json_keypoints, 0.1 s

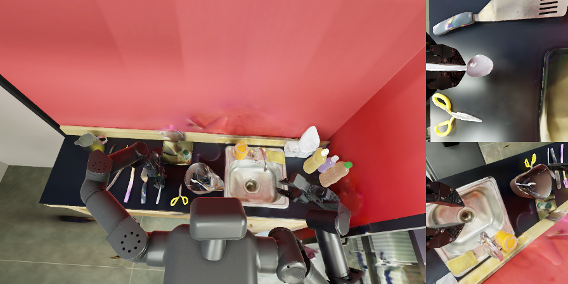R 299 -311 278, 37 44 -82, 88 -46 15, 30. L 325 313 41, -27 -3 -96, 2 -100 3, 10. Camera -5 8 1313, 45 1 -89, 6 -100 2
{"right": {"points": [254.4, -363.6, 376.1, 277.0, -299.2, 274.3, 320.5, -321.9, 281.6]}, "left": {"points": [357.1, 316.5, 156.9, 325.4, 297.9, 41.7, 324.9, 327.5, 40.9]}}

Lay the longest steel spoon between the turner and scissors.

{"right": {"points": [254.4, -363.8, 375.8, 277.0, -299.3, 274.1, 320.4, -322.0, 281.4]}, "left": {"points": [356.0, 317.5, 155.2, 324.1, 303.7, 39.9, 323.7, 323.7, 39.3]}}
